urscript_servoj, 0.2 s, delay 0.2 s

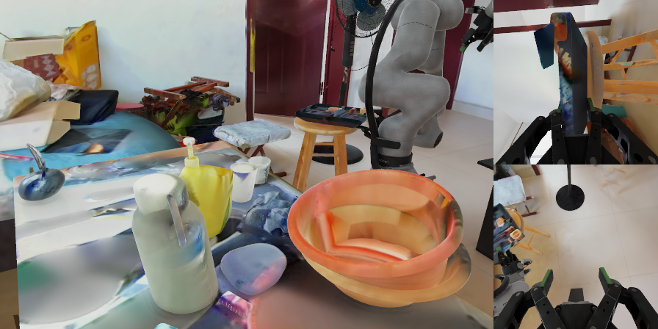R joints -4 -63 -7 -161 -2 127 -4, 349 -363 356, 48 0 -88, -3 -100 -1, 91. L joints -49 36 -7 -137 102 86 -79, 460 83 64, 92 40 2, 1 3 -100, 50. Camera -923 1180 564, 85 -35 -39, -37 -93 0
servoj([-0.0730, -1.1020, -0.1195, -2.8186, -0.0397, 2.2169, -0.0692]) # right
rq_move(0) # right
servoj([-0.8528, 0.6267, -0.1292, -2.3971, 1.7867, 1.5017, -1.3717]) # left
rq_move(115) # left

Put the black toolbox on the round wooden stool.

servoj([-0.8510, 0.6715, -0.1365, -2.3648, 1.7839, 1.5105, -1.4152]) # left
rq_move(229) # left
